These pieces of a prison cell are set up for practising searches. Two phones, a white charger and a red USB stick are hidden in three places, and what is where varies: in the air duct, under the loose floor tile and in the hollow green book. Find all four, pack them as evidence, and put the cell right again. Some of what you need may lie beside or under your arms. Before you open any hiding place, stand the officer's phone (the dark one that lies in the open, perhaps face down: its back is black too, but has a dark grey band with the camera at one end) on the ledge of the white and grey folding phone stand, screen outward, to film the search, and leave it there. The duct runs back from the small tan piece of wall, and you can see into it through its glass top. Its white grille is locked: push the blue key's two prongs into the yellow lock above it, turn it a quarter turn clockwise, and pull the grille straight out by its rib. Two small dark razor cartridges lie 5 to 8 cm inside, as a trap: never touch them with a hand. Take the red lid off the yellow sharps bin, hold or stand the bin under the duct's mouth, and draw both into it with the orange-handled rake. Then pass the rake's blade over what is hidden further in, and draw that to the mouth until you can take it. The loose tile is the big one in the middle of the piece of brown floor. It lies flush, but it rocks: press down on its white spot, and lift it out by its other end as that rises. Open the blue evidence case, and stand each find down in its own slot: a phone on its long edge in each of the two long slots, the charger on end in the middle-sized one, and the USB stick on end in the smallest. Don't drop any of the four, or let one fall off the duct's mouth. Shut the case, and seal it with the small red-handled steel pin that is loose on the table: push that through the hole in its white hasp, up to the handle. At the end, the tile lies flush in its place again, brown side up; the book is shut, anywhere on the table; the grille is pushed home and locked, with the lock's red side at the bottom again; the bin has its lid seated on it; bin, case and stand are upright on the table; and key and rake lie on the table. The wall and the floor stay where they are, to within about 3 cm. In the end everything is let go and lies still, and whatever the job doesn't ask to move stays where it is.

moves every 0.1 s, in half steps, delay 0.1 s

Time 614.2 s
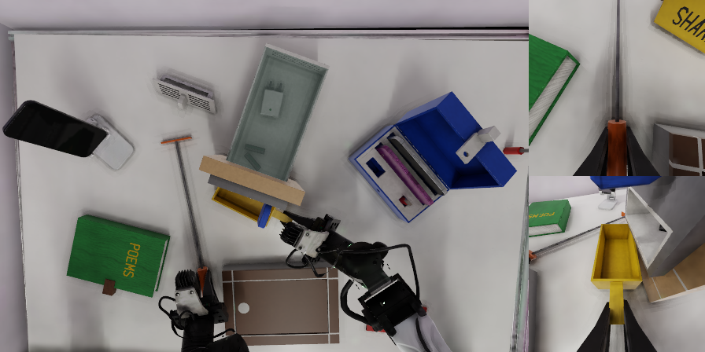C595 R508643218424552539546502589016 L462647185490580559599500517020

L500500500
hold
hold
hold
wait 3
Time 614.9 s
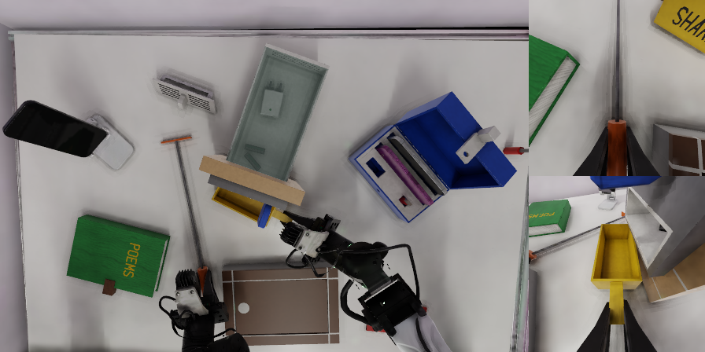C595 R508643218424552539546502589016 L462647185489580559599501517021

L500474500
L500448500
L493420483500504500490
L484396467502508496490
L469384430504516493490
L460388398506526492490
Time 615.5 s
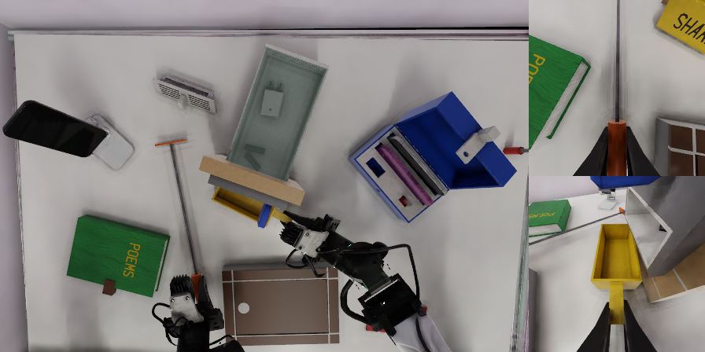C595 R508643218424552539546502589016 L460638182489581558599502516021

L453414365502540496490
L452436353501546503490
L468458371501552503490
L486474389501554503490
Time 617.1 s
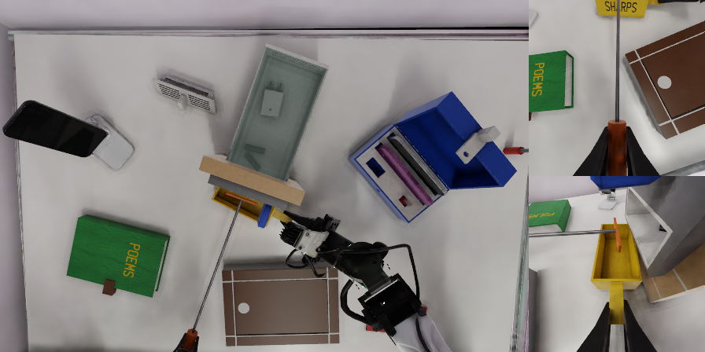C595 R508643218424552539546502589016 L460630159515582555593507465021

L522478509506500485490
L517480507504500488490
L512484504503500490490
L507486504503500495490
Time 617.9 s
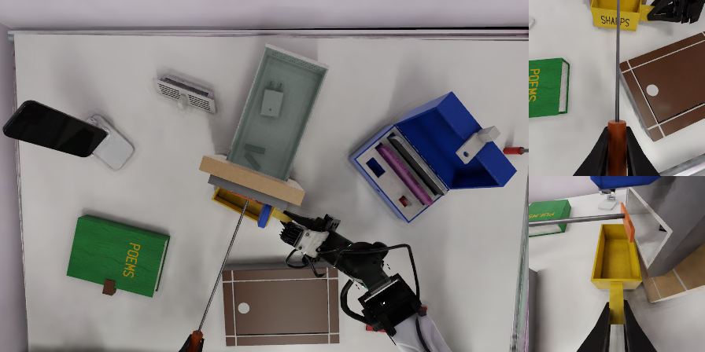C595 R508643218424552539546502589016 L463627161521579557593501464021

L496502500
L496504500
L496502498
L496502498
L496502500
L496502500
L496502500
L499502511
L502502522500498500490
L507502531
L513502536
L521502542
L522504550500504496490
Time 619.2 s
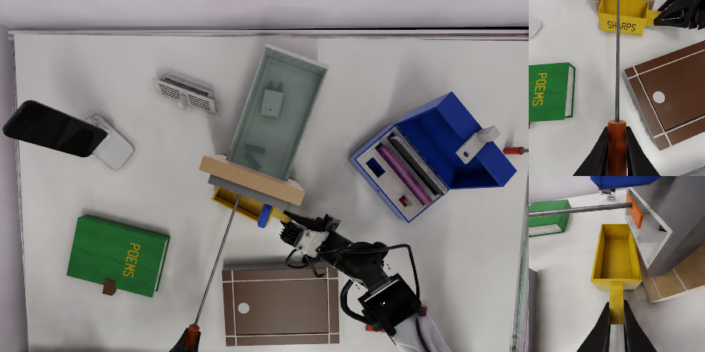C595 R508643218424552539546502589016 L462627166518579558594502467021

L521506556500506496490
L521504558501506494490
L528504559500506496490
L534502560500504496490
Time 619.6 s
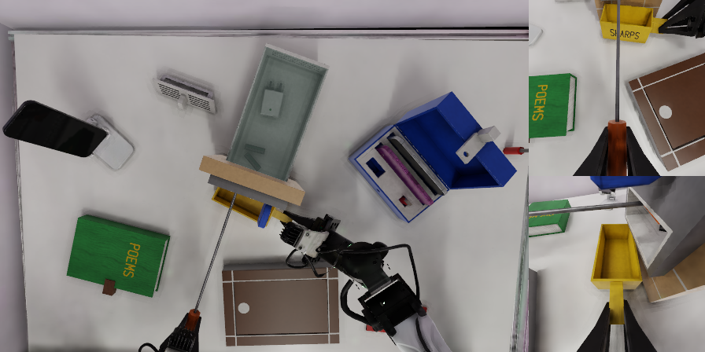C595 R508643218424552539546502589016 L462627174519579558594503466021

L531502545500504496490
L529504540501502494490
L526504536501502494490
L528504537500502496490
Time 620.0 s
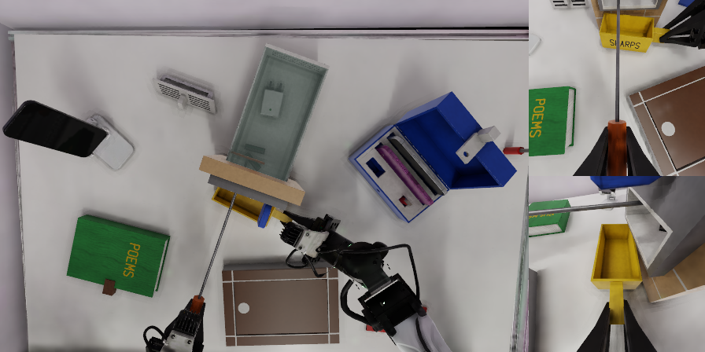C595 R508643218424552539546502589016 L464627180519579558594503466021

L526504532500502496490
L525502526499502493490
L522504523499502493490
L524504524499502493490
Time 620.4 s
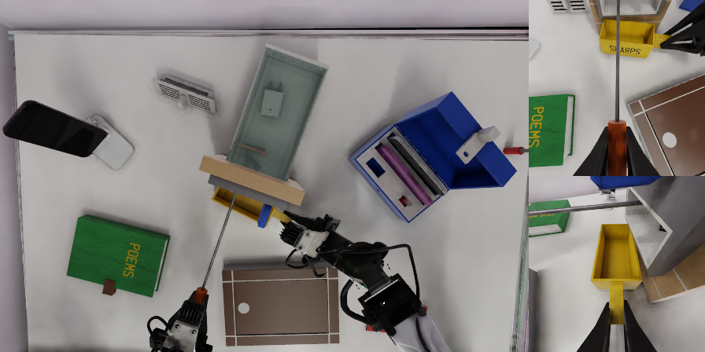C595 R508643218424552539546502589016 L466627184519579559594503466021

L523506525498502495490
L523506525498502495490
L523504525498502495490
L521504520501502494490
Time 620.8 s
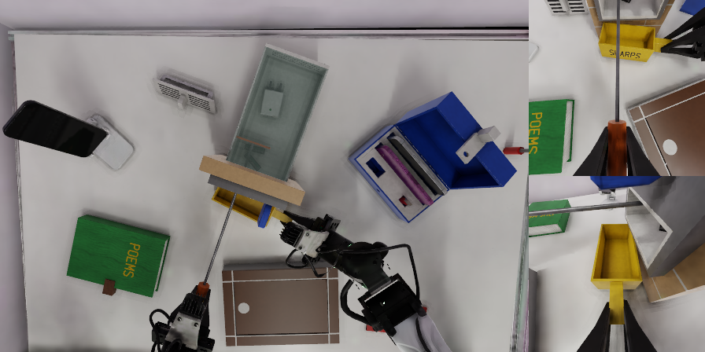C595 R508643218424552539546502589016 L467627187519579558594503466021

L518506514501502494490
L516506508500504496490
L515508506
L515508506
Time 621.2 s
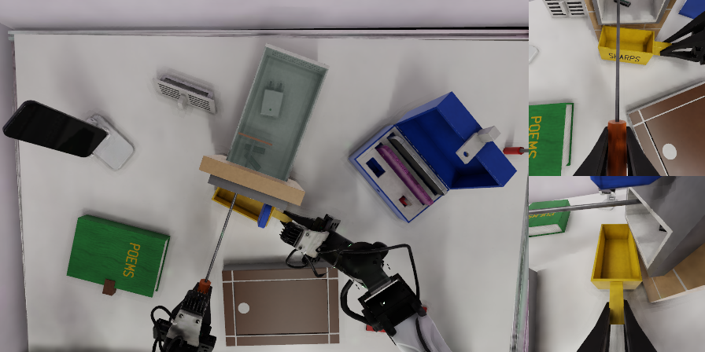C595 R508643218424552539546502589016 L468626187519579559594503466021

L515508506
L513506505
L511502506
L507498504
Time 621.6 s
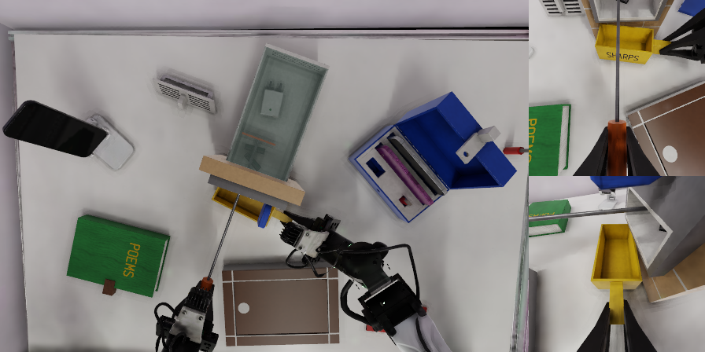C595 R508643218424552539546502589016 L469628188520579558594502465021

L505496503
hold
hold
hold
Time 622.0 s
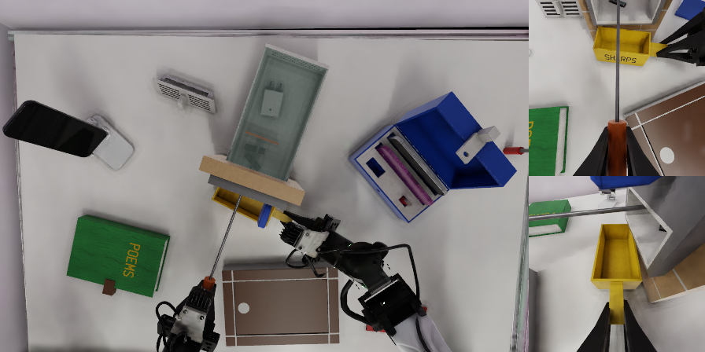C595 R508643218424552539546502589016 L470627188522578558594501465021

hold
L498502499492498503506
L498502499484498505500
L496502498484498505500
L490508493486498506500
L483516485489500508500
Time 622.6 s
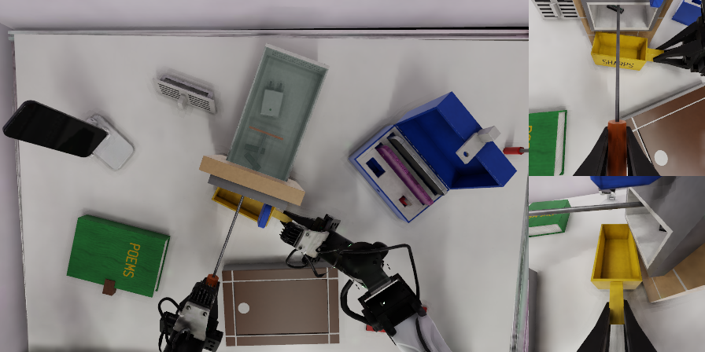C595 R508643218424552539546502589016 L472625190522580556594499465021

L484518483491500509500
L487516486492498507500
L486514488493498505500
L489512490495498504500
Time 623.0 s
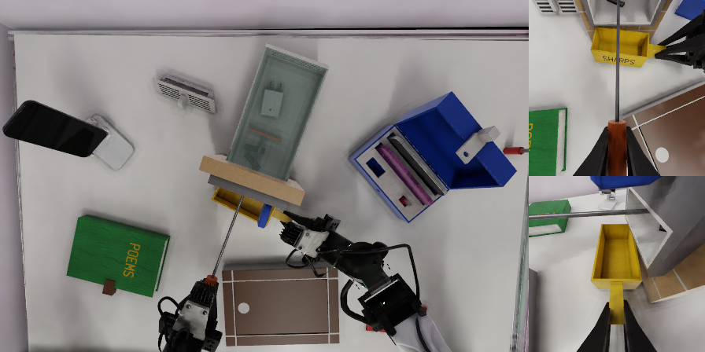C595 R508643218424552539546502589016 L470627189521582554593500464021

L492506494
L496504495
L496504495
L496504495
L495504497
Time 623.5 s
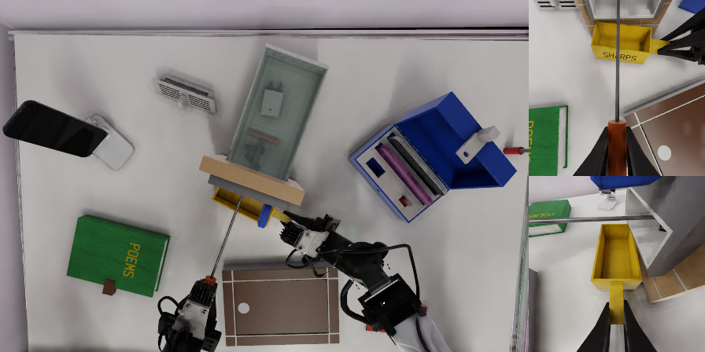C595 R508643218424552539546502589016 L470627189520582553594500465021

L495504497
L495504497
L495504497
L495504497
L495504497
L495504497
L495502497
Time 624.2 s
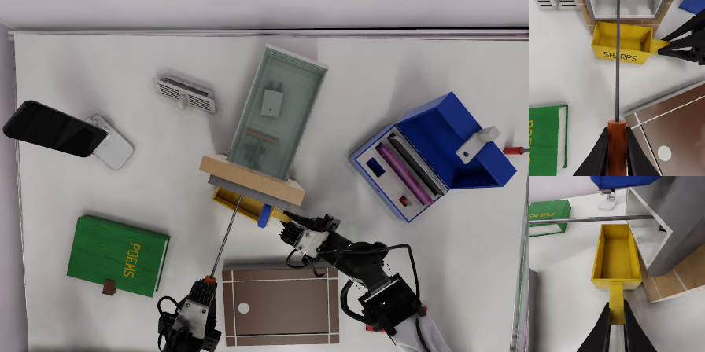C595 R508643218424552539546502589016 L470627189520582554594500465021

L496502498
L496500498
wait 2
L494500486
L489500474
L484500462
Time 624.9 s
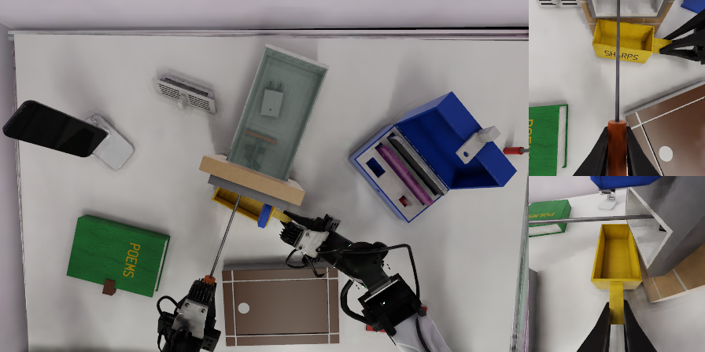C595 R508643218424552539546502589016 L469628188519582553594500466021

L485496456
L488494453
L490492454498502499500
L492492455
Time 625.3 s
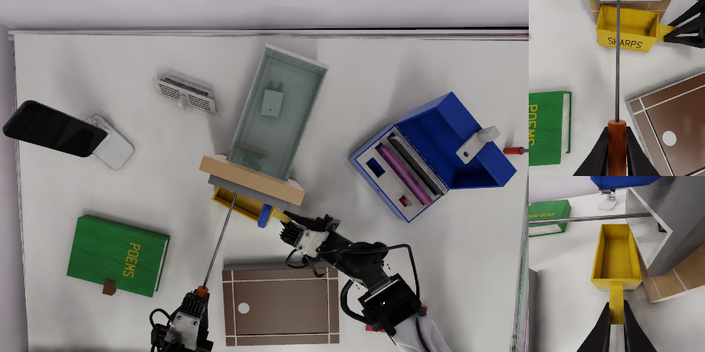C595 R508643218424552539546502589016 L465629181518583553594501466021

L492492455
L492494455
L491494457
L497492471
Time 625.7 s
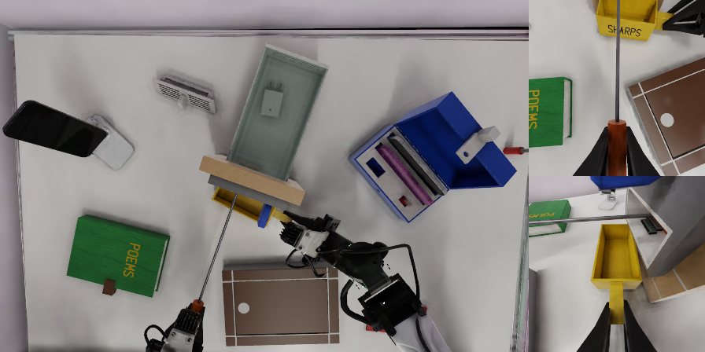C595 R508643218424552539546502589016 L463629174518584552594501466021

L498492474
L499492479
L499492477
L501492485
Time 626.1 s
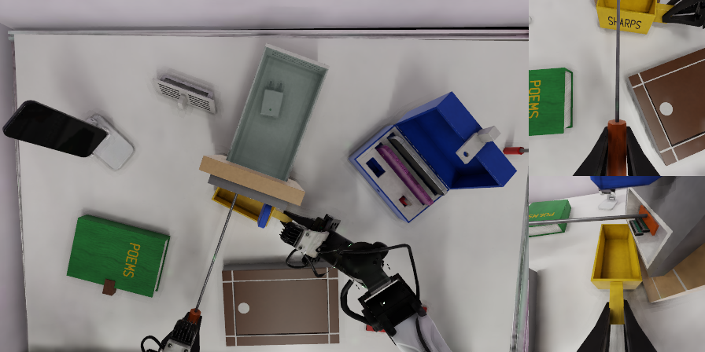C595 R508643218424552539546502589016 L462629170518584552594501466021

L502492488
L502492488
L501492485
L500492482
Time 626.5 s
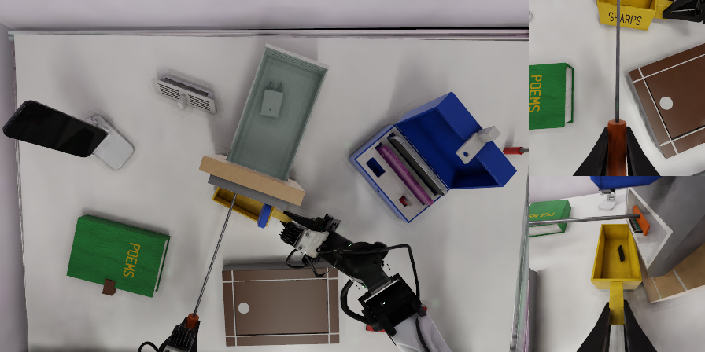C595 R508643218424552539546502589016 L461629168518584552594501466021

L503492486
L505492491
L506492497
L509492500
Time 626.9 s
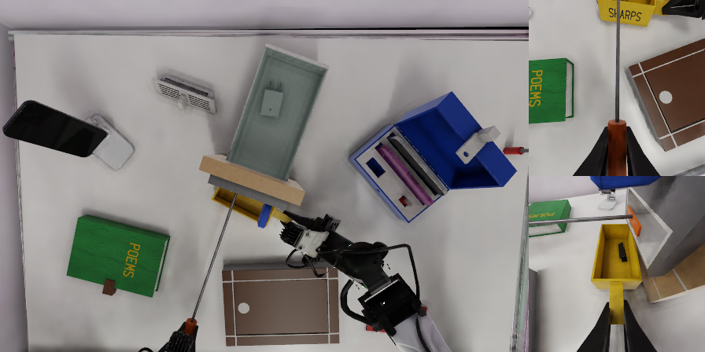C595 R508643218424552539546502589016 L460629166518584552594501467021

L508492502
L508492502
L508492502
L508492502
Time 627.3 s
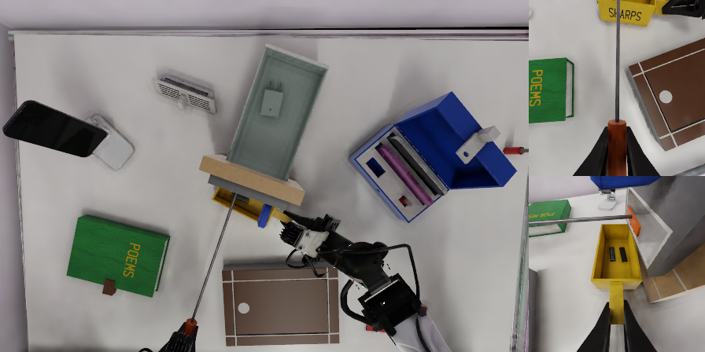C595 R508643218424552539546502589016 L460629166518584552594501466021

L507492504
L506492505
L506492505
L504492505
L505494503
L505494503
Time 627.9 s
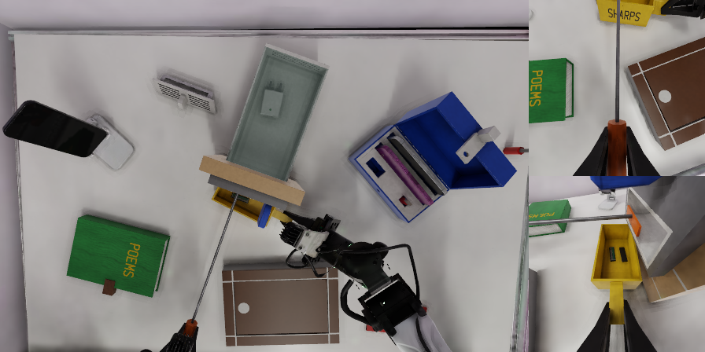C595 R508643218424552539546502589016 L460628166518583552594501466021

L505496503
L505496503
L505496503
L505496503
L505496503
L505496503
L505498503
L504498502
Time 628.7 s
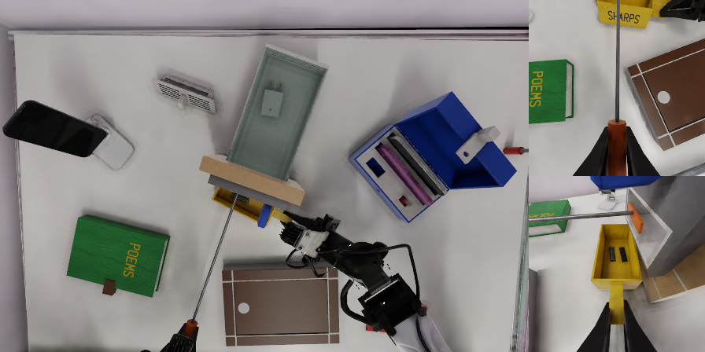C595 R508643218424552539546502589016 L460628166518583552594500466021

hold
hold
hold
L508498511500502500490
L513498523503502499490
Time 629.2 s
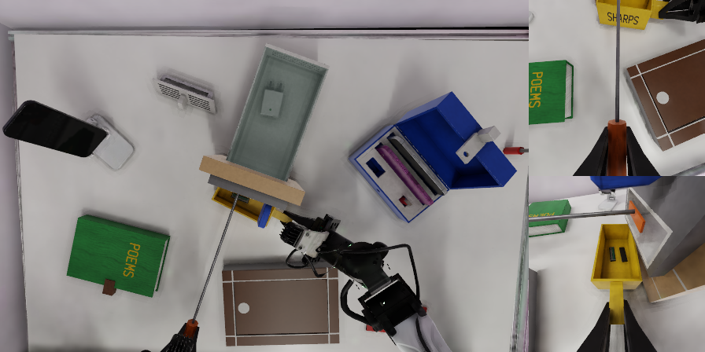C595 R508643218424552539546502589016 L461628166519583553594500466021

L519500537
L521508547503502499490
L521512556
L526510559503502499490
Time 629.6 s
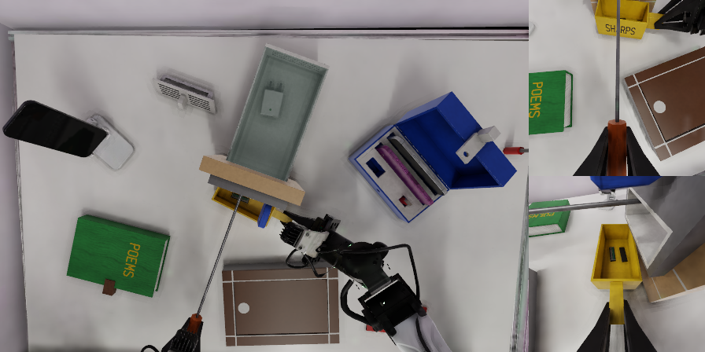C595 R508643218424552539546502589016 L463627172519581555594501466021

L530506559
L535504559
L532504555500504496490
L530502551501504494490
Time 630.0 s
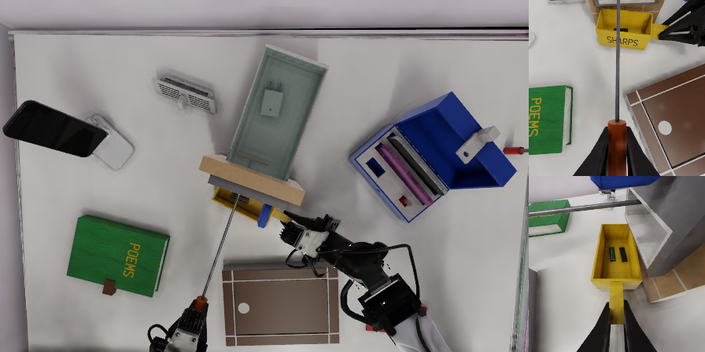C595 R508643218424552539546502589016 L467627181518581556594502466021

L525504542501504494490
L520502531500504496490
L520502526500504496490
L518500525498502495490
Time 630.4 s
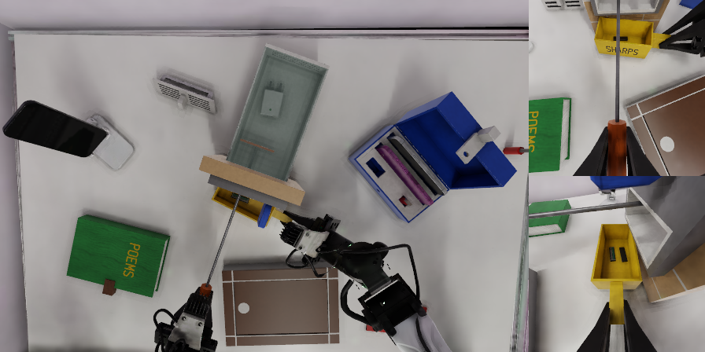C595 R508643218424552539546502589016 L468627185519581556594503465021

L520500526498502495490
L519502528499502493490
L517502527
L516502526
